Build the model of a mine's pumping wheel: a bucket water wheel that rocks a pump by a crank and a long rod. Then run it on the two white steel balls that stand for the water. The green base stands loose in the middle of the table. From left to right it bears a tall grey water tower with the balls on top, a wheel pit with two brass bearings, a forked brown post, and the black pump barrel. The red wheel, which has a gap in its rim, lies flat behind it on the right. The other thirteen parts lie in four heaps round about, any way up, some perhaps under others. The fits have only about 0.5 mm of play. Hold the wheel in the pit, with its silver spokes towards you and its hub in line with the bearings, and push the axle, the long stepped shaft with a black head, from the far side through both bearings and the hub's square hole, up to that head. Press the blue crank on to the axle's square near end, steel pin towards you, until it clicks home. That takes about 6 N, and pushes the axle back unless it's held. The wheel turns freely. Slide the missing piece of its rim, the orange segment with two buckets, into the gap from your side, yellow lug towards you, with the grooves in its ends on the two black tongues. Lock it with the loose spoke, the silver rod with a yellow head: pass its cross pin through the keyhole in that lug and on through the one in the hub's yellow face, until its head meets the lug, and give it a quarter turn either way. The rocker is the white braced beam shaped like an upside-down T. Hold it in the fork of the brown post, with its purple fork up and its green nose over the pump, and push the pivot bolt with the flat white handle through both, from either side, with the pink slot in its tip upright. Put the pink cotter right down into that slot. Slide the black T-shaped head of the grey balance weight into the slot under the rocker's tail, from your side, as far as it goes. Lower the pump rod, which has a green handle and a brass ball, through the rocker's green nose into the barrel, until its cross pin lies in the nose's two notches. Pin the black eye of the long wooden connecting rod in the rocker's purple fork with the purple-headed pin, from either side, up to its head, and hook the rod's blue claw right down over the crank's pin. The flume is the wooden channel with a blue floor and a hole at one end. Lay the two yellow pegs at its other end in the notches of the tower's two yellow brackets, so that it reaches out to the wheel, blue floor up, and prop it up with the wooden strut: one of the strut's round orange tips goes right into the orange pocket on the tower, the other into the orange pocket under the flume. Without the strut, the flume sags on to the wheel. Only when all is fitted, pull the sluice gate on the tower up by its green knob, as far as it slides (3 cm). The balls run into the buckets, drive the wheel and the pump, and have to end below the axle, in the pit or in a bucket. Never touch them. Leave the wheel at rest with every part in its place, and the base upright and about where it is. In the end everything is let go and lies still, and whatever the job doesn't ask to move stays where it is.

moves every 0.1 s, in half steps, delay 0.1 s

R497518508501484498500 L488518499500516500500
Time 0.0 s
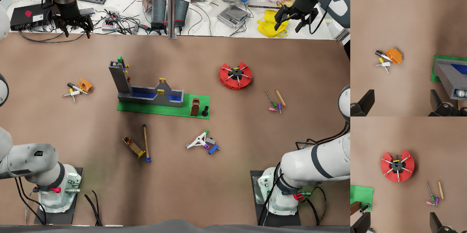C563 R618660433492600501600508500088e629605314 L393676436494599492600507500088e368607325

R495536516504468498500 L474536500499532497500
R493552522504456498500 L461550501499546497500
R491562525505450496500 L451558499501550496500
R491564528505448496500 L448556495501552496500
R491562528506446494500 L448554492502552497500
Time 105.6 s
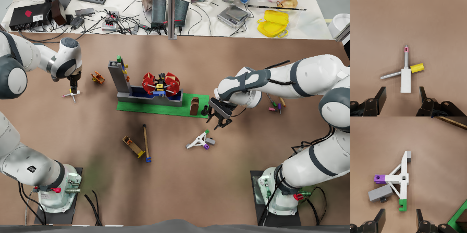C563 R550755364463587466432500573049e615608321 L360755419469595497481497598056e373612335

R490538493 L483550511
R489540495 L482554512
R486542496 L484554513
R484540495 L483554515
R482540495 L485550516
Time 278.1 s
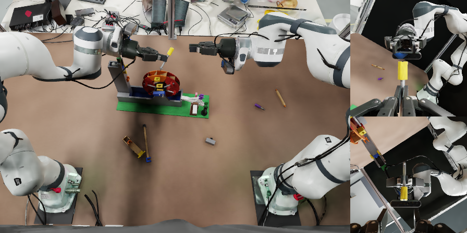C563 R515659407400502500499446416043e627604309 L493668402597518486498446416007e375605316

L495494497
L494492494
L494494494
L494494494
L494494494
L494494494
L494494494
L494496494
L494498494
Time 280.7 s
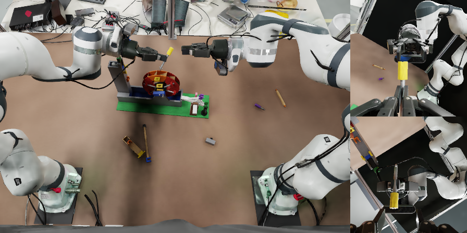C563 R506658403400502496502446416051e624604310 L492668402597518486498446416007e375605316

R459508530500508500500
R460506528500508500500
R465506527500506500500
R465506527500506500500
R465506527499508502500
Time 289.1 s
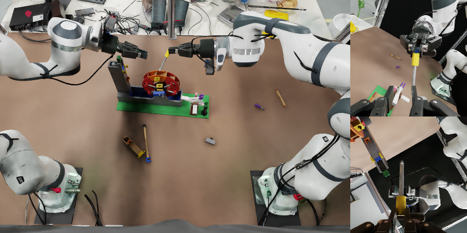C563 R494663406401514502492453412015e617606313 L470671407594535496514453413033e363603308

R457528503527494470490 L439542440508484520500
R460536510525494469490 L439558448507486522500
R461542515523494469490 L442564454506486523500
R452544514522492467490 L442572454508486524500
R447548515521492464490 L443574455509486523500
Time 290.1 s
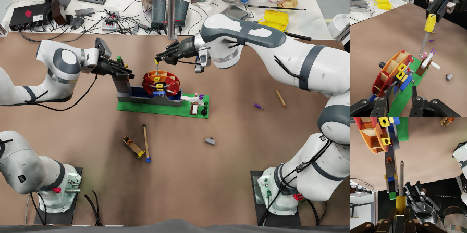C563 R481672404413549504487486402015e609607313 L453695399576562519543473414033e354603294

R454550522517492471490 L463552466507496512500
R459550523513492473490 L466546468506496509500e494502477
R464542522510494478490 L474534471504498505500e494502477
R475542524507496486490 L482520473
R485542526505498489490 L485510478
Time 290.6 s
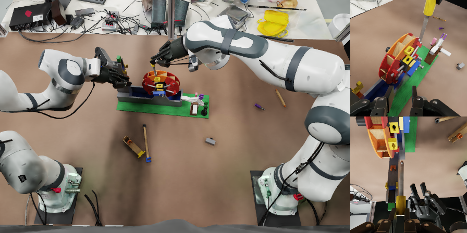C563 R476677405420560505491497400015e603610314 L448704397569568523548480415033e355603294

R491544525503498492490 L489504481
R492538523503498492490 L490502482
R493536522502498494490 L490502482
R493534524503496495490 L490502482
R493536524503496495490 L492500483
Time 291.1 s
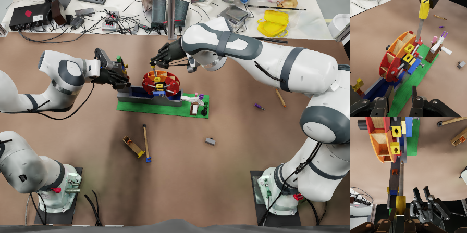C563 R475681406422562506490497401015e601611315 L448705396569568523548480415033e355603293

R495538526503496495490 L493496486
R495532523 L497492491
R493528522 L499492494
R490522519 L501494498
R491520518
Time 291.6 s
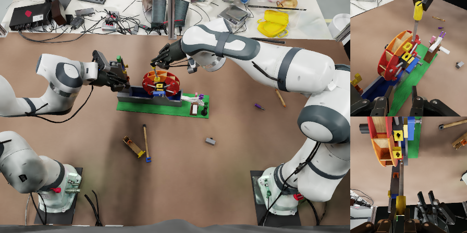C563 R476683407423563506490498401015e600611316 L447705394570567524548480415033e353604291

R491518518
R491518518 L501504503
R489518517 L501504503
R491514511 L501504503
R491508503 L501504503
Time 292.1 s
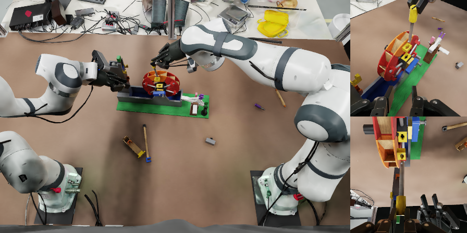C563 R476685409423564507490499400015e598612317 L447704394571567524548480415033e353604291

R495500497 L501504503
R499494494 L501504503
R502492494 L501504503
R504494493 L501504503
R506496494 L502504504
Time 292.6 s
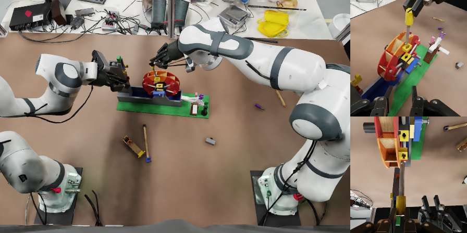C563 R474686410423564506491499400015e597613318 L446704394571567524548480415033e353604291

R506496494 L503504502
R506496494 L503504502
R506496494 L503504502
R506496494 L503504502
R506496494 L503502502
R506498494
R506500494 L503498502
R506502494 L502498504
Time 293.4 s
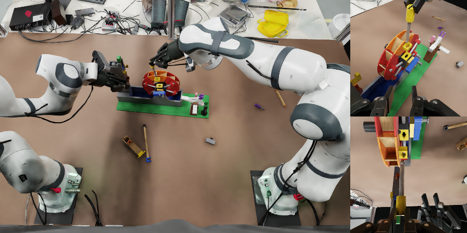C563 R474685410423564506492499400015e597613318 L446705394570567524548480415033e353604291

R503502495 L502496504
R502502497 L503498502
hold
hold
hold
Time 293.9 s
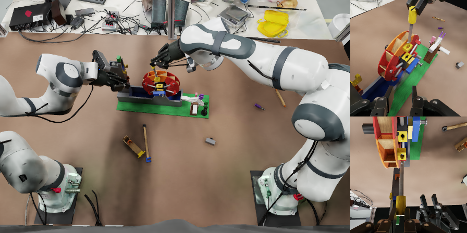C563 R475685409423564506491498400015e598613318 L447705394570567524548480415033e353604291

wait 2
R499504502
R499506502
R499510502
R501512503
R501514503
R499516504
R499512504
R498510506
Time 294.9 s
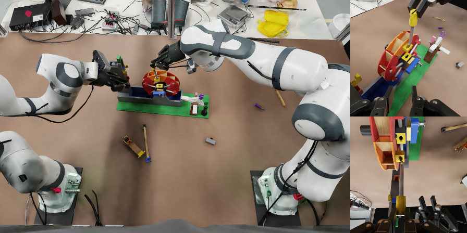C563 R475687408423564505492498400015e598613318 L447705394570567524548480415033e353603291

R497506508
R497504508
R497504508
R497504508
R497504508
R497504508
R497504508
R497504508
R497506505
R497506505
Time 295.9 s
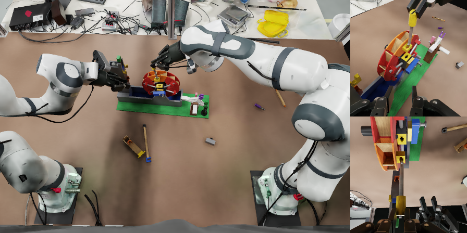C563 R475687409423564506492499400015e597613318 L447705394570567524548480415033e353603291

R495506504
R496504502
R496500502
R498496503
R498496503
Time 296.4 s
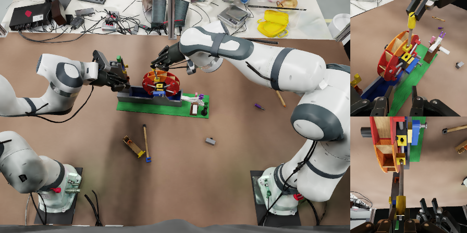C563 R475689409423564506491499400015e597613318 L447705394570567524548480415033e353603291

R498496503
R496496502
R497498501
hold
hold
hold
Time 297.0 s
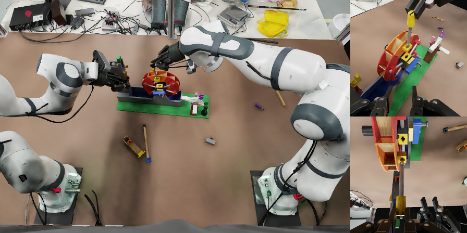C563 R475688409423564506491499400015e597613318 L447705394570567524548480415033e353603291

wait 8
R499502497
R501502498
R501504498
R501506498
R501508498
R501510498
R503510499
R503510499
R504510501
R506510499
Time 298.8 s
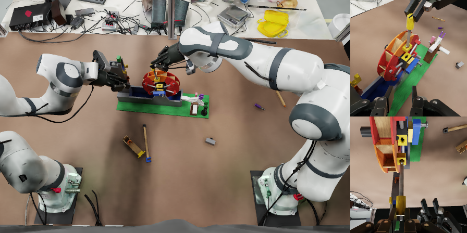C563 R475689409423564506491498400015e596613318 L447705394570567524548480415033e353603291

R506512499
R506514499
R507516497
R508518498
R508520498
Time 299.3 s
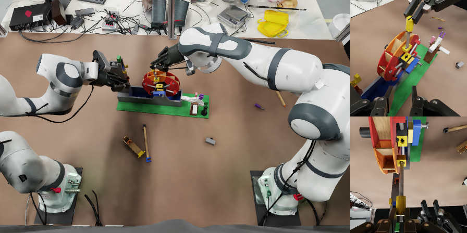C563 R475691409423563506491498400015e596614319 L447705394570567524548480415033e353603291

R510522499
R511522498
R511522498
R513522499
R514520497
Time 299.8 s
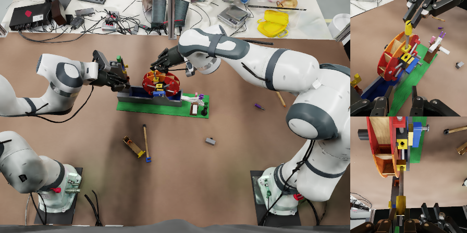C563 R475693409423563505492498400015e595614319 L447705394570567524548480415033e353603291

R514520497
R514520497
R514520497
R514522497
R514522497
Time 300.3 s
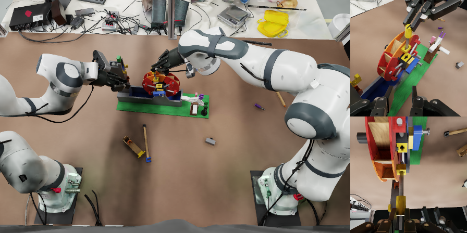C563 R475696409423563505492498400015e594615320 L447705394570567524548480415033e353603291

R513522499
R513520499
R513520499
R514520497
R514520497
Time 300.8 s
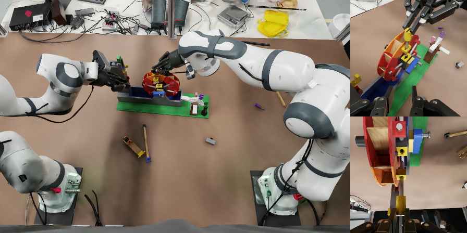C563 R475698409423563505492498400015e594615320 L447705394570567524548480415033e353603291

R514522497
R514522497
R513518499
R511512498
R511508498
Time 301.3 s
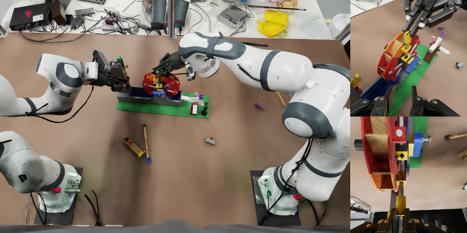C563 R476701409423563504492498400015e593616321 L447705394570567524548480415033e353603291

R511506498
R511506498
R511504498
R511502498
R508498498
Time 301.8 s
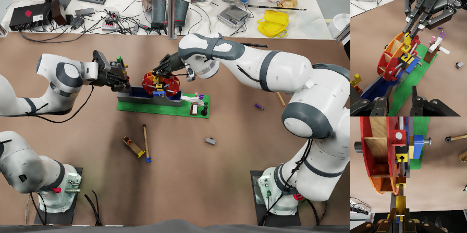C563 R476702409423564505492498400015e593616321 L447705394570567524548480415033e353603291

R508496498
R506494499
R506494499
R506494499
R503494499
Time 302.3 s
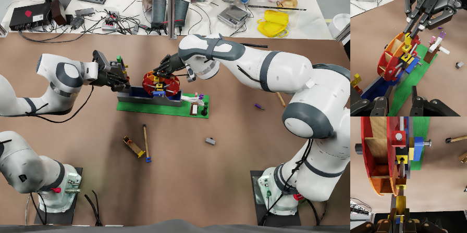C563 R477702409423564506491499400015e593616320 L447705394570567524548480415033e353603291

R501494498
R500496500
hold
hold
hold
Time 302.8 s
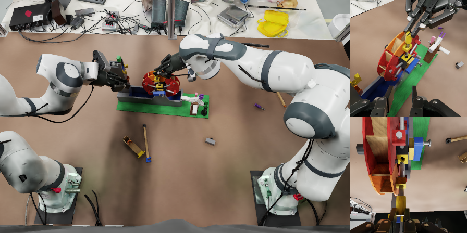C563 R477702409423564506491499400015e594615320 L447705394570567524548480415033e353603291

hold
R498504499
R500508500
R501512498
R503516499
R503520499
R503522499
R503524499
R503524499497500498490
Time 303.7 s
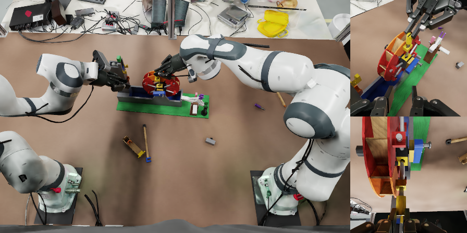C563 R478703409423563506491499400015e594615320 L447705394570567524548480415033e353603291

R500526500
R500528500
R502530501
R502534501
R502538501
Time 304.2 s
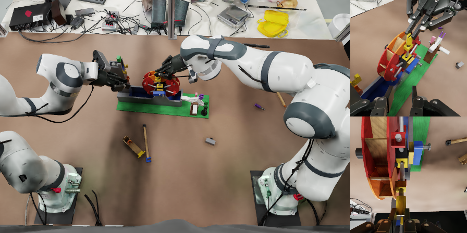C563 R479704409423563506491499400015e594615320 L447705394570567524548480415033e353603291

R503542499
R503542499
R503540499
R502540501499500494490
R502540501499500494490
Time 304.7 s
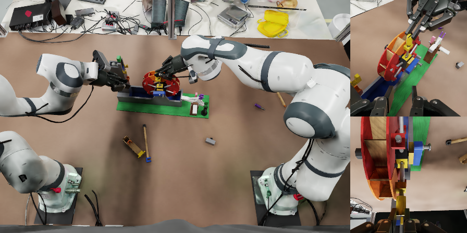C563 R479704409422563506491499400015e594615320 L447705394570567524548480415033e353603291

R502540501499500494490
R502538501499500494490
R502538501499500494490
R502536501499500494490
R502534501499500494490
R499526502
R498520503
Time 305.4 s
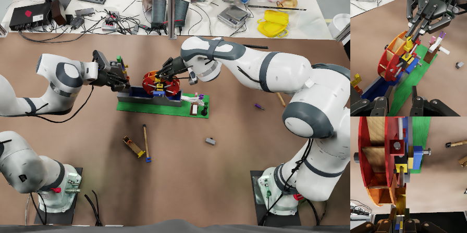C563 R479707408423563506491499400015e594616321 L447705394570567524548480415033e353604291

R498520503
R499510502
R500500500500500500490
R500500500500500500526 L511474505497498508500
R500500500500500500526 L521446512494498513500
R500500500500500500526 L521446512494498513500
R497496501500500500516 L528432519490498515500
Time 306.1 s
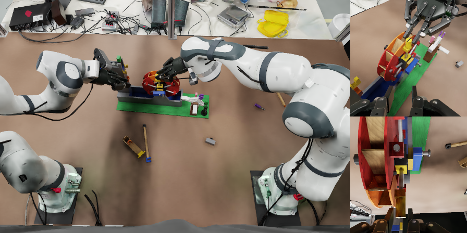C563 R480708408423564506491498400031e594616321 L448701395568569523549481415033e353604290

R493486503 L530432520487498520500
R491484503 L526446519487498520500
R496480502 L533444526485496523517
R501478503 L539448528483496529517
R504480501 L538454530482496531516
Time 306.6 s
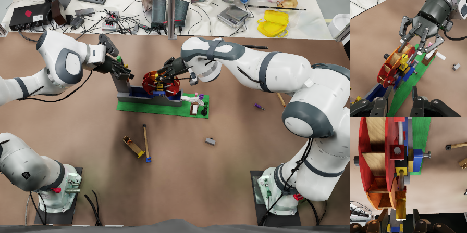C563 R480708409423564506491499400041e593616321 L454687396562576521550482416041e356604287

R514478497 L552462541479494536500
R522474495 L563474554474494543500
R522474495 L553496554479494536500
R529472493 L562516565476492539500
R537472488 L566536570476492544500
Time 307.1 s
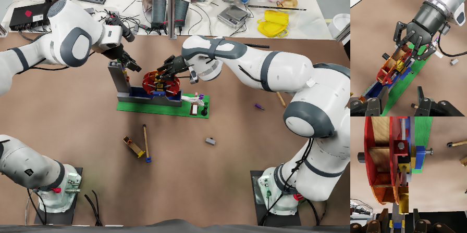C563 R480705410423563507491499400041e595615321 L462675397547587514554484417050e363603291

R555464481499500502500 L569558570472490549500
R571454475499500504500 L577570572474490550500
R567458475 L561568567479490539500
R577450467501502513500 L549568561483492529500
R583448461505504522500 L534566551486492524500
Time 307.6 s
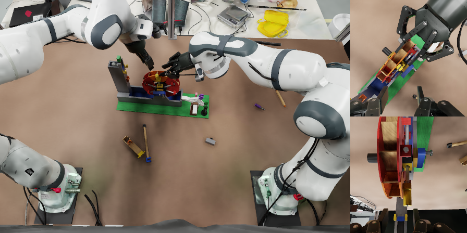C563 R487700410422561509489500401041e600612318 L474681403526597505559488420050e376604310

R594446456506508528500 L523562541487492523500
R581456460505506522500 L516548534491492521500
R585452458505506522500 L512550529493492517500
R585446458506508528500 L508556527496494514500
R591442457506508530500 L506564523497494512500
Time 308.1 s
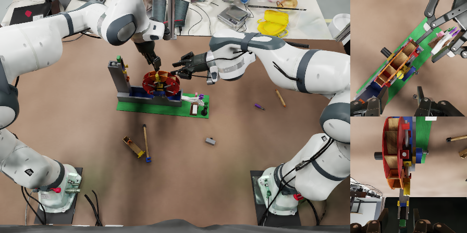C563 R499693407415550515484503401041e612606312 L478688406519598500560489421050e383608320

R579452461505506525500 L503558524498494511500
R579446456504504527500 L502548526498492511500
R574444458505504529500 L501538524499492509500
R571446458505504529500 L499532523499492509500
R567452460506504528500 L499530523500494507500
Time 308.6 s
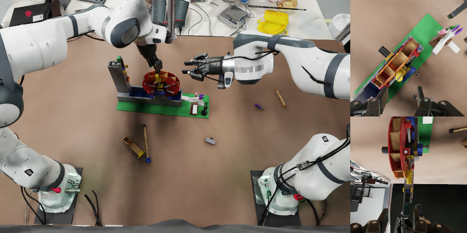C563 R512686404410537522478506403041e625604306 L479692406517599499560489421050e384609322

R551460466503502521500 L499530523500494507500
R543464468501502520500 L500526522498494506500
R535466473501500517500 L503520517498496503500
R532470473501500517500 L504510512
R530472477501500517500 L500502507
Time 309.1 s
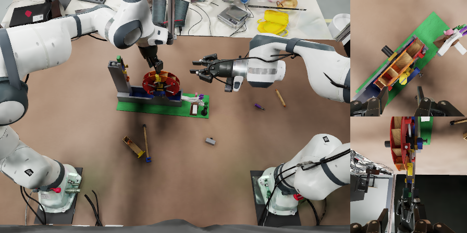C563 R519681401407528525475506403041e633603301 L479696409514599499563491423050e386610324

R530472477502502516500 L496496502
R529472478502502516500 L494492498
R529472478502502516500 L494494494
R527472477502500516500 L494496491
R523474479501500513500 L494498491
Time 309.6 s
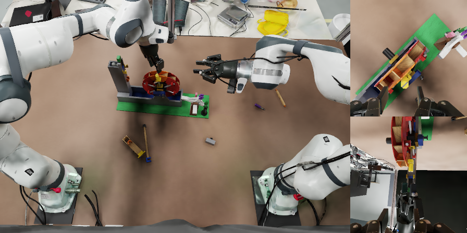C563 R523679400407523527474506404041e637603299 L480696410515599499563490423050e386611326

R518478481499500512500 L493498493
R514480483499500509500 L493498496
R511482483499500509500 L493496496
R510484485499500509500 L495496497
R510484485499500509500 L495496497
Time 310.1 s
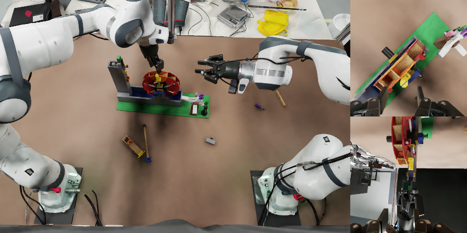C563 R524678400406521528473506404041e638603298 L480696410514599499563490423050e386611326

R510486485500498507500 L495498497
R509488489 L495500497
R504492493 L497502498
R502498497 L497504498
L497504498
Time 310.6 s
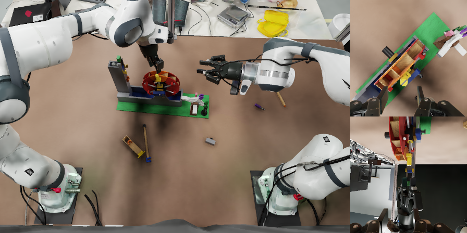C563 R526676398405518527473505404041e641604296 L479695409514599499563490423050e386610325

R496504502
R496504502
R496504502
R496504502 L502500504
R496504502 L502500504
